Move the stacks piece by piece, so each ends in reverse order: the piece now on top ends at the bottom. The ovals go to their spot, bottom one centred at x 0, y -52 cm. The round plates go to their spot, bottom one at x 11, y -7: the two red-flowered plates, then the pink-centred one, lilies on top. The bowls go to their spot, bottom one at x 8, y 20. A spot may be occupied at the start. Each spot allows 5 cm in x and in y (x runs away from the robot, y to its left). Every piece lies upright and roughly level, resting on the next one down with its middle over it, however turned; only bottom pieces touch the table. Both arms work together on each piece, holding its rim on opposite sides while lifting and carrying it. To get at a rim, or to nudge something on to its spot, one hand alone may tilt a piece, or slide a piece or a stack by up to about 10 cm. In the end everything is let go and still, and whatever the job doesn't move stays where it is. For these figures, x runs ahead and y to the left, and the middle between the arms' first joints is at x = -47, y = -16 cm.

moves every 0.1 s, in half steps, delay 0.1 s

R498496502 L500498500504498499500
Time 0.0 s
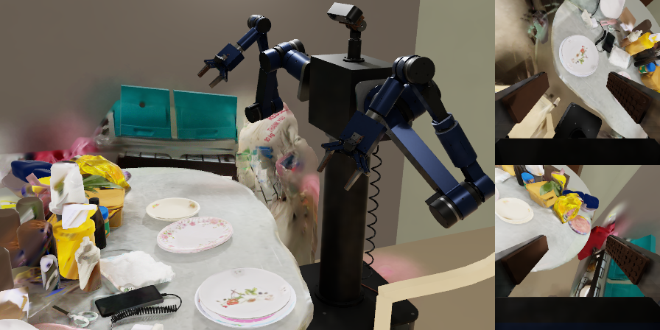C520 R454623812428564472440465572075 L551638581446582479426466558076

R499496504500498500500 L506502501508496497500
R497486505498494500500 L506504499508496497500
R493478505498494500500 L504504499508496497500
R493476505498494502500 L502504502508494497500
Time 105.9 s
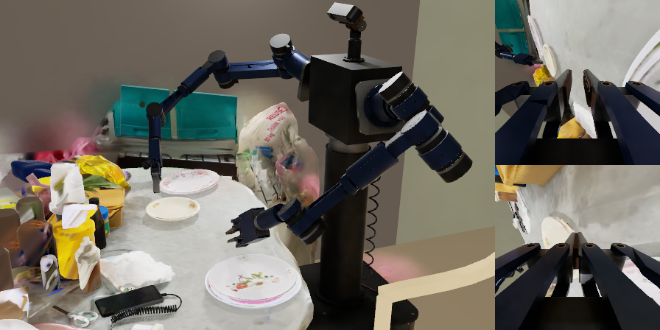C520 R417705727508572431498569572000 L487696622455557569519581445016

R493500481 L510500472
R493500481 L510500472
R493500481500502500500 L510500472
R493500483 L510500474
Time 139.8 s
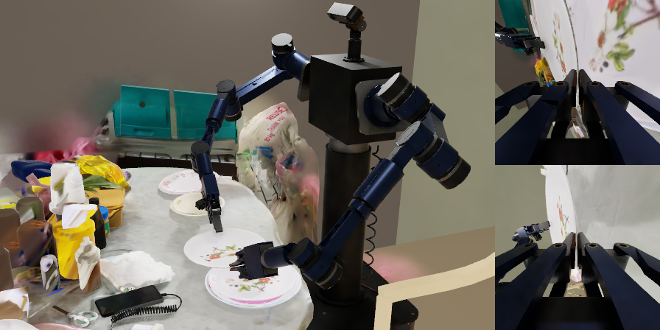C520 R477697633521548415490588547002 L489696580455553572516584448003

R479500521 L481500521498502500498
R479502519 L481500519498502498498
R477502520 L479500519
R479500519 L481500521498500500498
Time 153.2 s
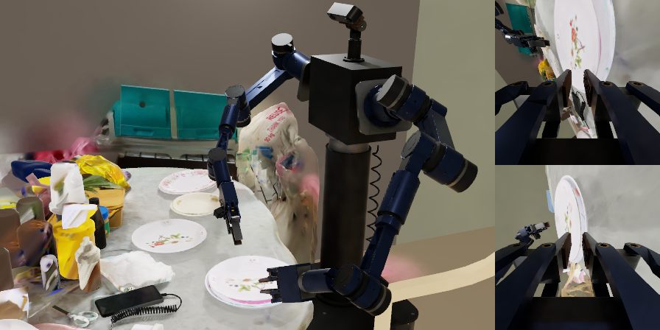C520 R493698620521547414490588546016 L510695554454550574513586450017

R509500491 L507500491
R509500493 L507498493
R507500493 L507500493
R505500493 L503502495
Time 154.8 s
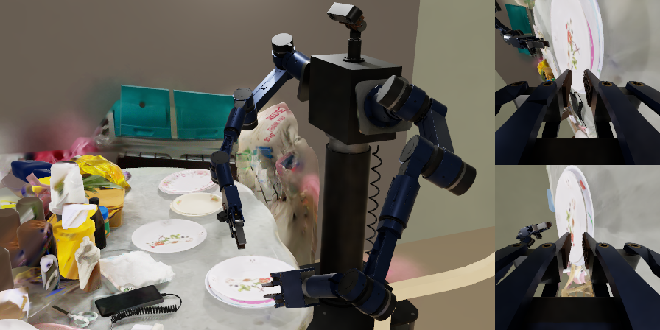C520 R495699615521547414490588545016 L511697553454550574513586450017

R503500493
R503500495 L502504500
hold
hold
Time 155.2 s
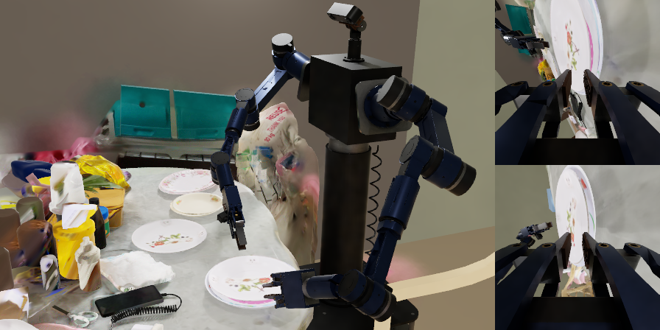C520 R495699614522547414490588545016 L512698553455550574513586450017

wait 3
R502504500500504500500
R506508499500506500500
R510510499500506500500
R508510499498506500500
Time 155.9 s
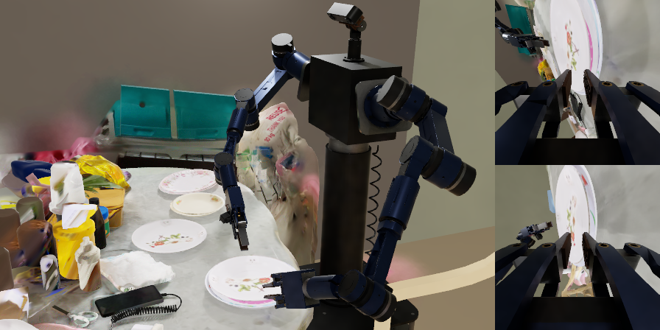C520 R497700613519546414490589545016 L512698553455550574513586450017

R508510501498506500500
R506508501
R506506497500502500500
R503506493
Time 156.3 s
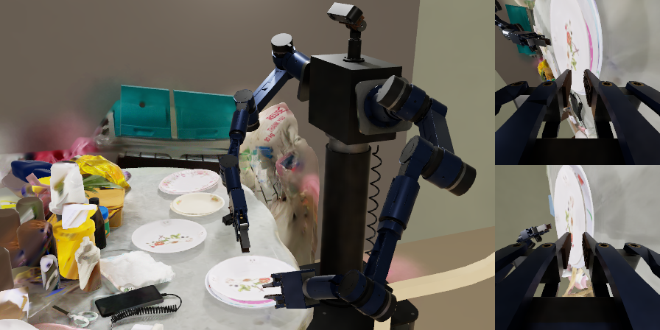C520 R498701613516546412492589545016 L512698553455550574513586450017

R505504493500502500500
R505504495
R506504497
R503502495
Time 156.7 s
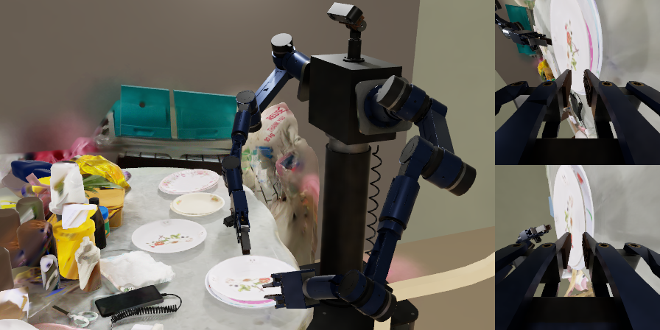C520 R498702612515546412492589545016 L512698553455550574513586450017

R501500494
R503500493
hold
R502500498
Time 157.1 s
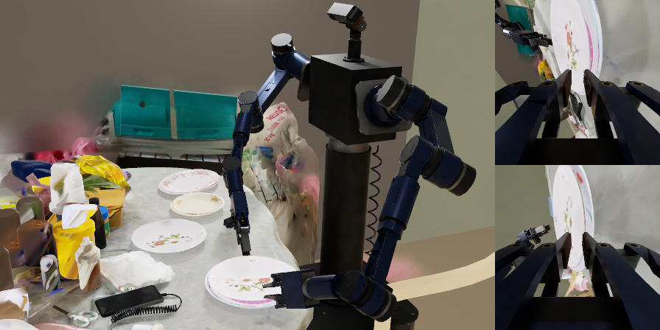C520 R498703611514546412492589545016 L512698553455550574513586450017

R501500496
R501500496
R501500496
R501500496
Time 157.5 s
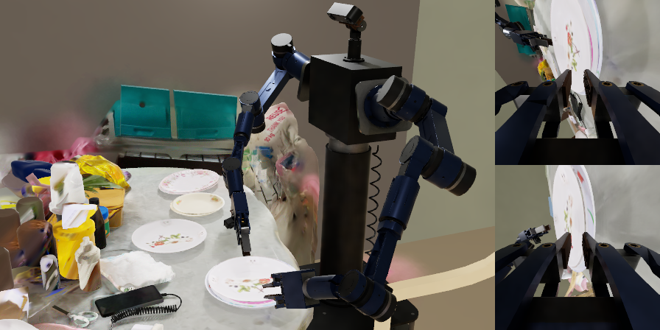C520 R499703610514546412492589545016 L512698553455550574513586450017

R501500496
R501500496
R501500496
R503500495
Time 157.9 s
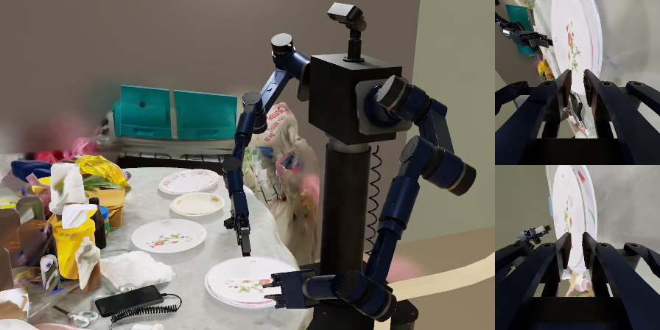C520 R499703610514546412492589545016 L512698553455550574513586450017

R501500496
hold
hold
hold
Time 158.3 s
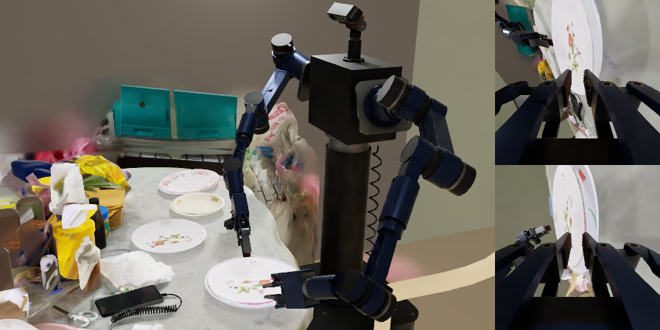C520 R499703609514546412492589545016 L512698553455550574513586450017

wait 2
R502496500 L499500494
R502492502500502500500 L496498488
R502492502 L496500486
R496496501 L499500494
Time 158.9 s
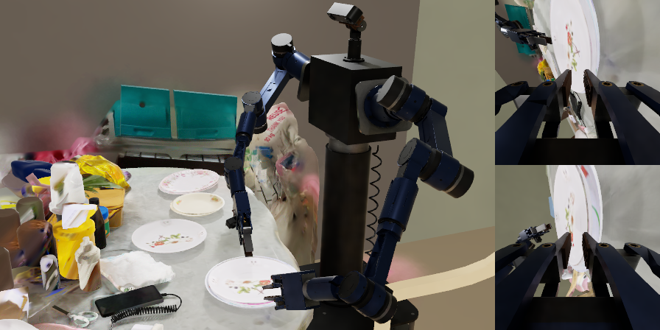C520 R500702609514546412493589545016 L512698551454550574513585450017

R502498498
R510496497500504500500
R510496497
R510498499498502498500
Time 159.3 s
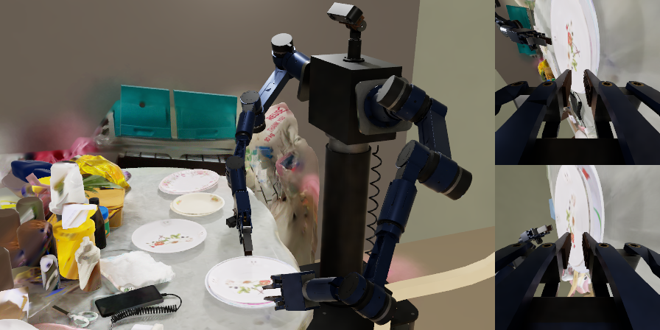C520 R501701608513546412494589545016 L512698552455550574513586450017

R502498500
R504502499
R501504496
R501504496
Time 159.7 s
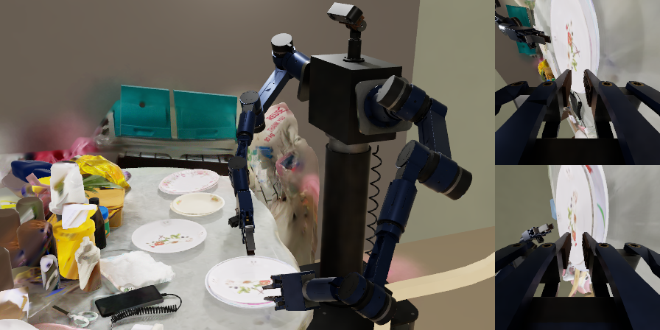C520 R501701608512545411494589544016 L512698551455550574513586450017

R504504497
R502504498
R501504496500502500500
R503504495
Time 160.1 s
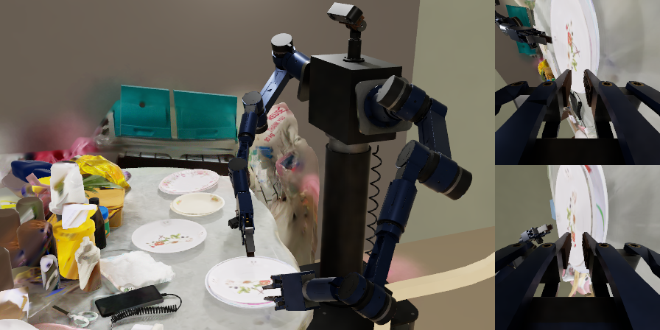C520 R502701607512545411494589544016 L512698551455550574513586450017

R504504499
R502504500
R500504500
R500504500
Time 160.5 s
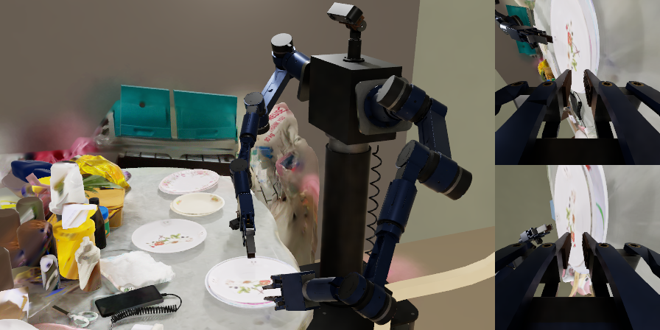C520 R502702607511545411495589544016 L512698551455550574513586450017

R500504500
R500506500
R500506500
hold
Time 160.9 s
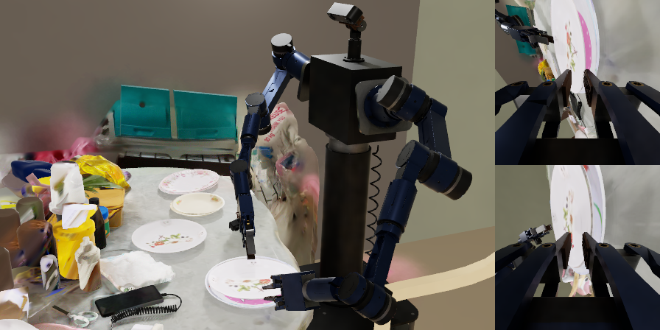C520 R502703607511545411494589544016 L512698551455550574513586450017

hold
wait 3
L500502500
L498502500
L494508503
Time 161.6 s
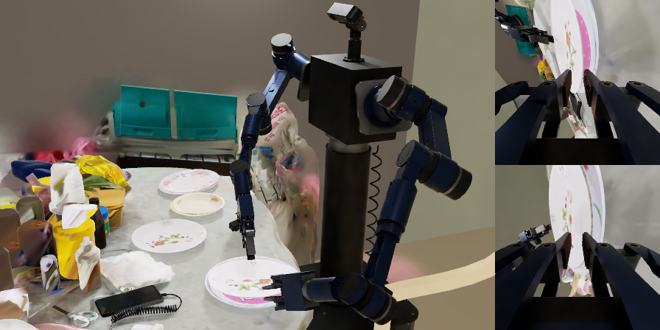C520 R502703607511545411494589544016 L512698551455550574513586450017

L491512507
L490514512500500502500
L490514512
L490512516
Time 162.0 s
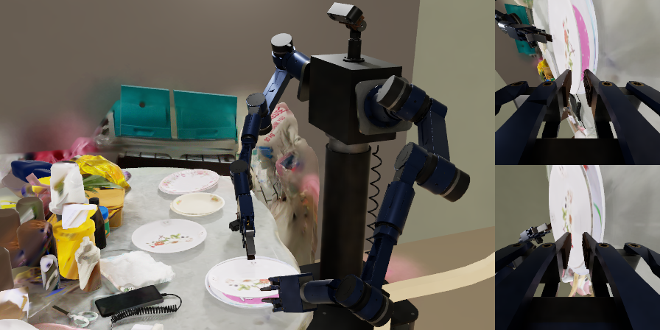C520 R502703607511545411494589544016 L510700553454549574512586450017

L491512518
L495506509502500500482
L498500502500500500482
L498500500500500500491
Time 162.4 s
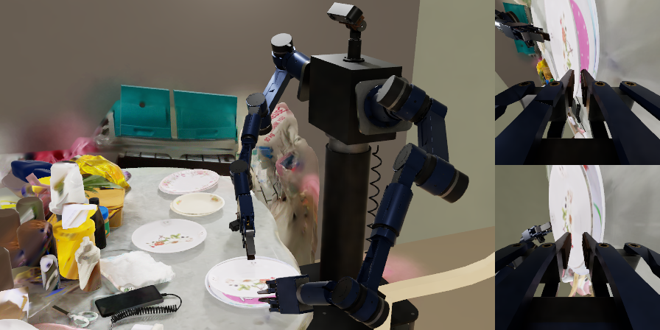C520 R502703607511545411495589544016 L508702555454550574512586450006

hold
hold
hold
hold
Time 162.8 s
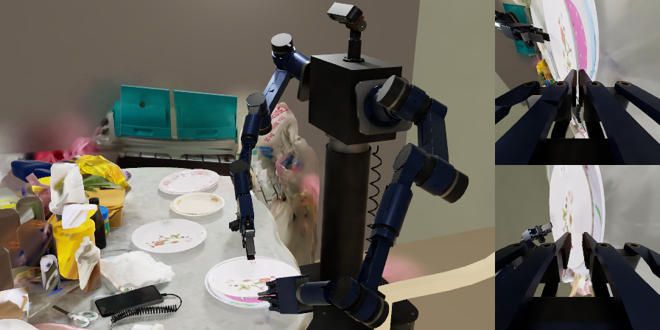C520 R502703607511545411495589544016 L508702555454550574512586450002

hold
R500498500
R500496502
R499488506 L499496506
R495478509 L498492510
R486480516500498500500 L498490514
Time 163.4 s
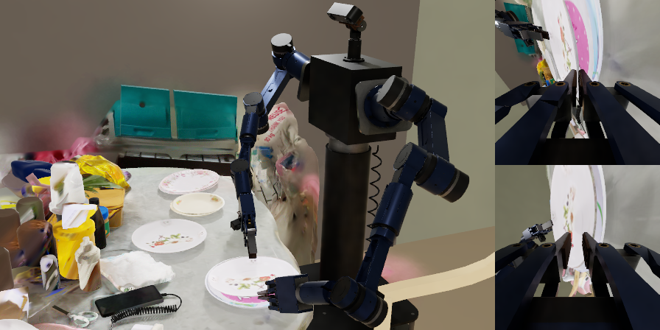C520 R503702608512545411495589544016 L508702556454549574513586451002

R483488521500496502500 L496492517
R481494521500496502500 L496492517
R483496521502494500500 L496494517
R488500514 L498496510
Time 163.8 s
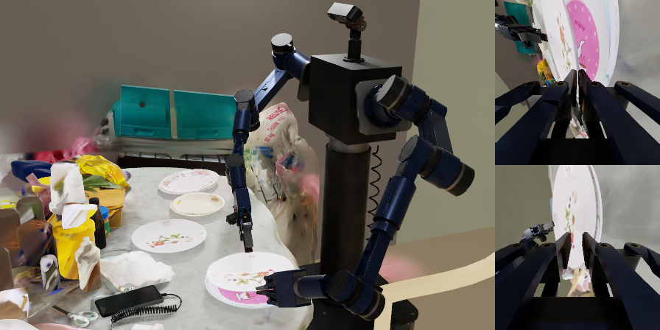C520 R500700612514545412494589545016 L507701559454549574513586451002

R486500512 L498496510
R490498516500496500500 L498496512
R486498516 L498496512
R486500514 L499498506
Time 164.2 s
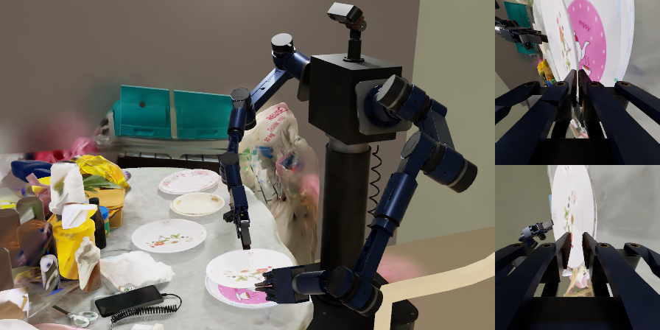C520 R498699615516546413492589545016 L507700562454549574513586451002

R490500512500496500500
R492500511
R491498509
R493498507
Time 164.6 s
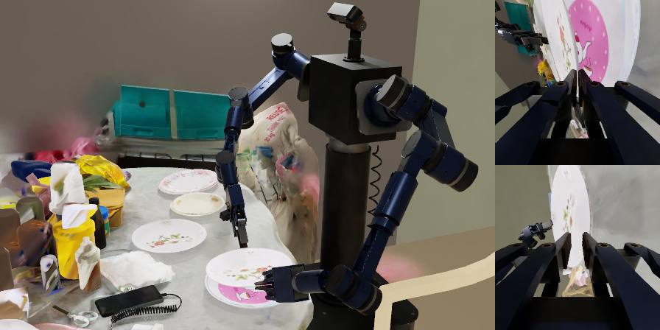C520 R496699617518546413491589545016 L507700563454549574513586451002

R493500507500498500500
R493500507
R495500507502498500500
R495500507
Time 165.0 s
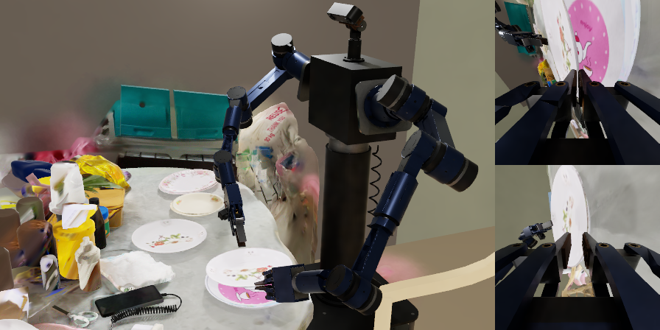C520 R495699619519546413491589545016 L507700563454549574513586451002

R495500507500498500500
R495498505
R495500505
R497500505500498500500
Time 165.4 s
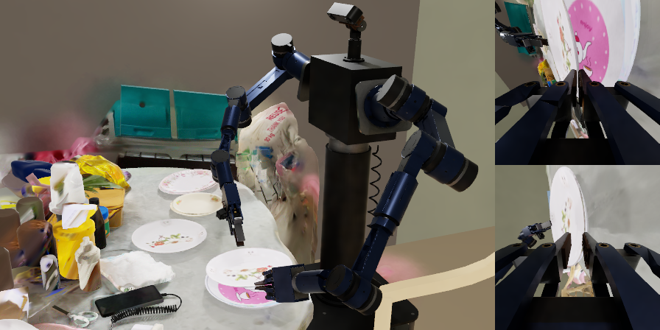C520 R494699620520546414490589545016 L507700563454549574513586451002

R496500503
R498502500
R498504502
R498504502
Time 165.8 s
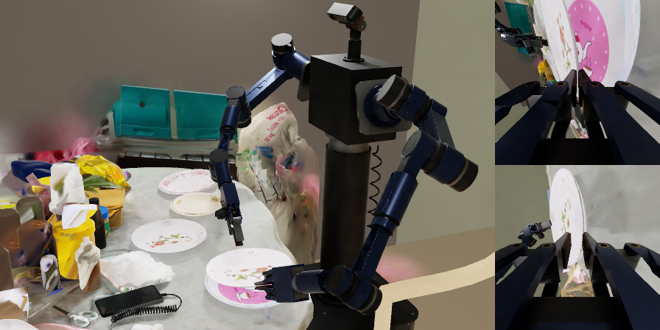C520 R493699620521546414490589545016 L507700563454549574513586451002

R498504502
R498504502
R498504500
R498504500
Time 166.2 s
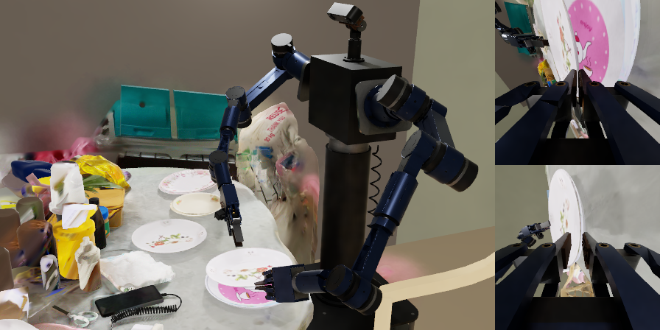C520 R493700621521546414490589545016 L507700563454549574513586451002

R500504502
hold
hold
hold
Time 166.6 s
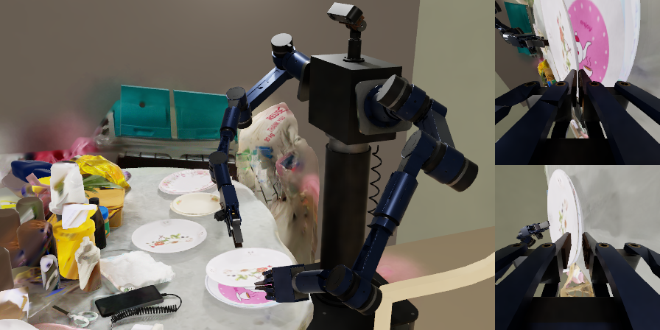C520 R493701621521546414490589545016 L507700563454549574513586451002

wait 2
R500500498
hold
R501502494500502498500
R503504491501504496500
R507504491
R505504491502504498500
R503504491
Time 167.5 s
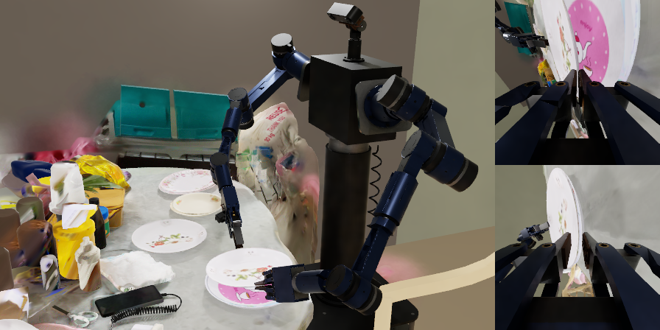C520 R494702619520547414494588546016 L507700563454549574513586451002

R503504491
R503504493
R503502493
R501502494500502498500
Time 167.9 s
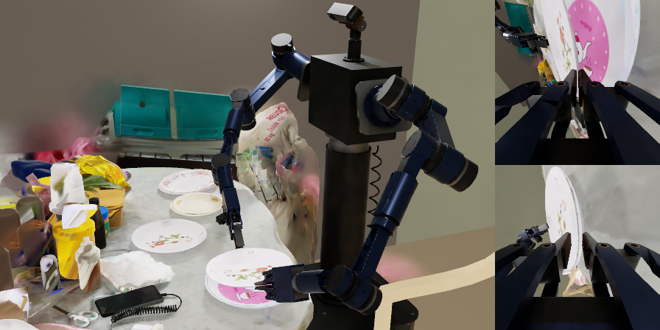C520 R494703618519547414494588547016 L507700563454549574513586451002

R503502495
R503502495
R501502496
R501502496
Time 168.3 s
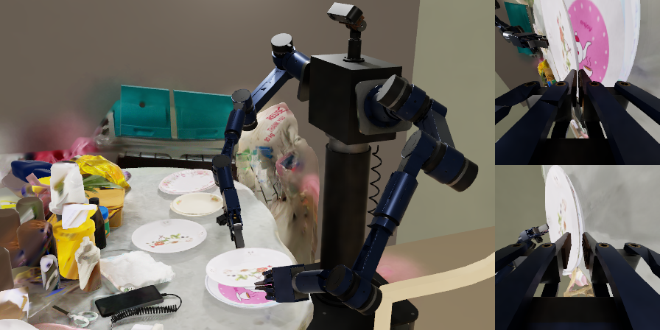C520 R494703617519546413495588546016 L507700563454549574513586451002

R501502496
R501502496
R501502496
R501504496
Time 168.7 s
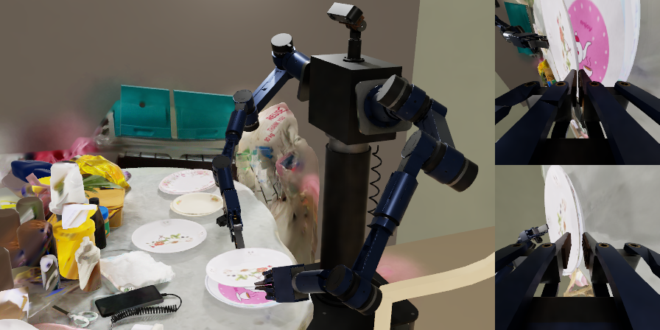C520 R494703616519546413495588546016 L507700563454549574513586451002

R501504496
R503502493
R503502495
hold
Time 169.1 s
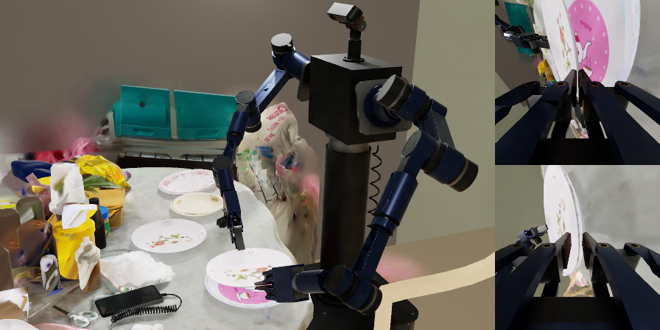C520 R494704615519546414495588546016 L507700563454549574513586451002

hold
R500500498500500500484
R500500498500500500484
R500500500500500500493
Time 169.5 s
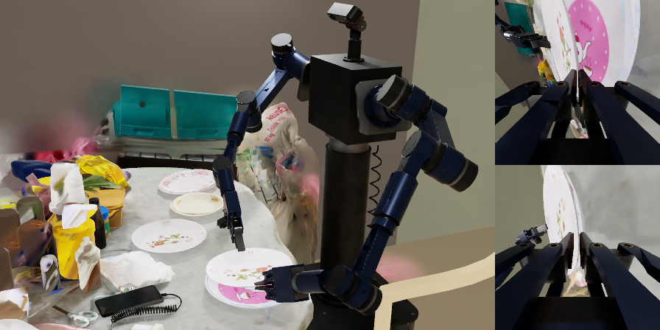C520 R494704615519546413495588546005 L507700563454549574513586450002

hold
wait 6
R496488503 L496490503
R493478507 L493480507
R493480507 L491480505
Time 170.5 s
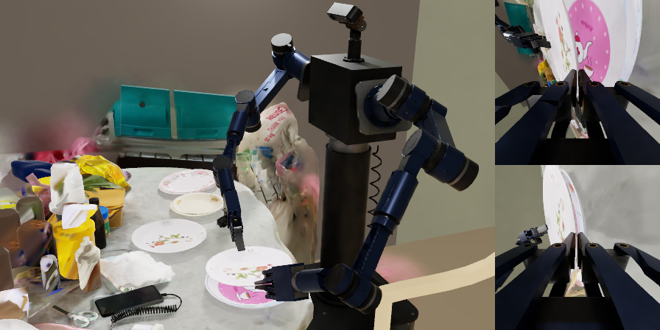C520 R494703615519546413496588547003 L506699563454549574513586450002

R488488512 L487490510
R482492517 L484498517
R481492519500500502498 L481498519
R481494521 L481498519498502500498
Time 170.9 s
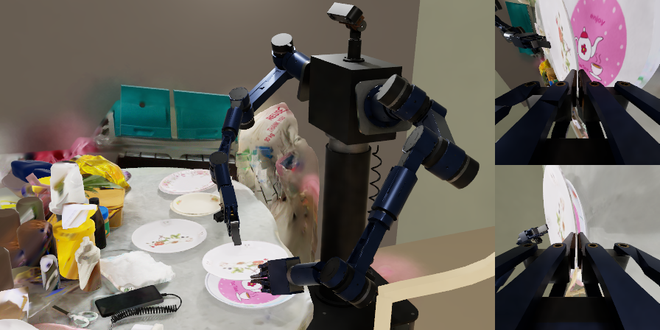C520 R491700618519547413496588547003 L503696566454549574512586451002

R479496521498498502498 L481500521
R479496519 L481502521
R479496519500500502498 L481504519
R481496521 L481504519498500498498
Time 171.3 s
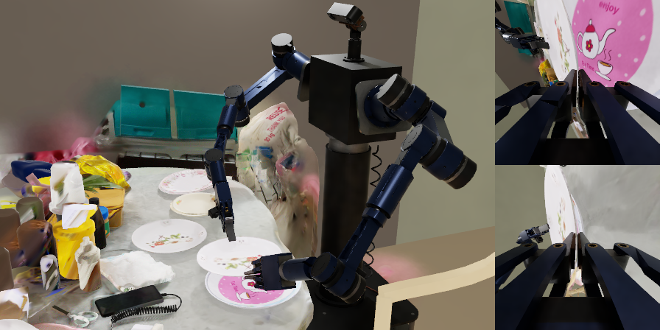C520 R487699622519546413494589546002 L499696570455550574512586450002

R481496521501500504498 L481502519
R481498519 L481500521
R481498519 L479502521498500500498
R479498521 L479502519
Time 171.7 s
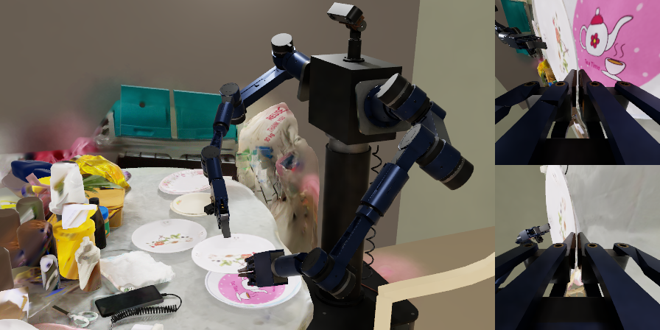C520 R483698627518547414493588546002 L495697574455551573512585449002

R481500521 L481500519498500498498
R479500521 L481500521
R481500519 L481500519
R481500519 L479500521498502498498
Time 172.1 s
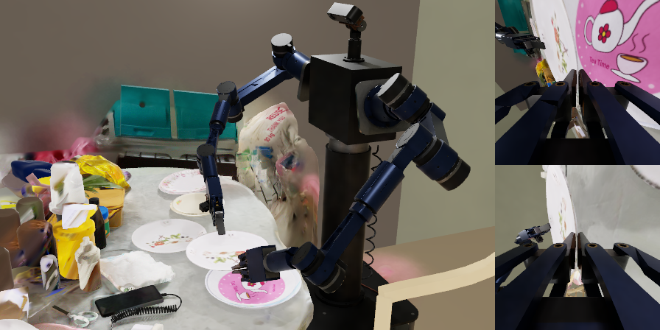C520 R479698631518547414493588546002 L491697578455552573513584448003

R479500521 L479500519
R479500521 L479498519
R481500519 L481500519498500498498
R481500519 L481500521
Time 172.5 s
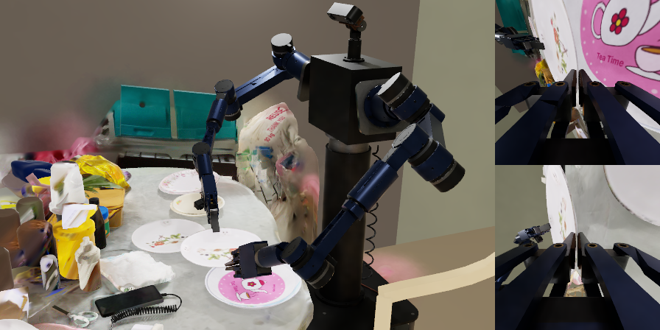C520 R475698635518547414493588547002 L487697582457554572513583446003

R481500521 L481500521
R481500521 L481500519498500498498
R481500521502500502499 L481500519
R481500519 L479498521498500498498
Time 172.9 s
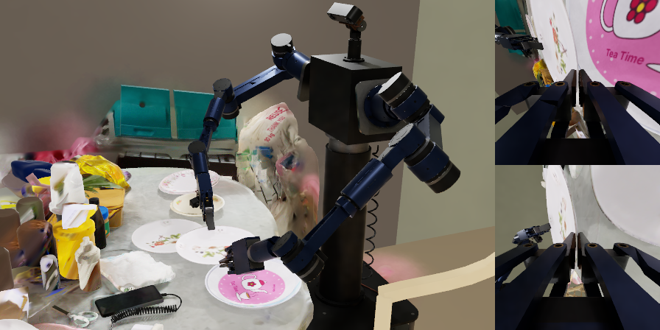C520 R471699640518548414493588547002 L482698587457555571514582445003

R479500519 L479500521
R481500521 L479500519498500498498
R481500519 L481500521
R481500519 L481500521498502498498
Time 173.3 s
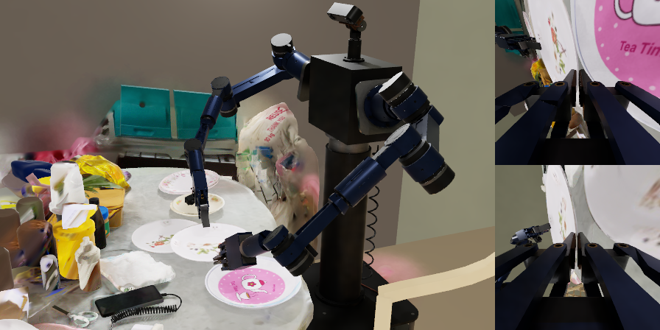C520 R466698644518548414493588547002 L478697591458557570515581443003

R481500521 L481500519
R479500521 L479500519498500500497
R479500519 L479500519496500499497
R481500519 L481500521
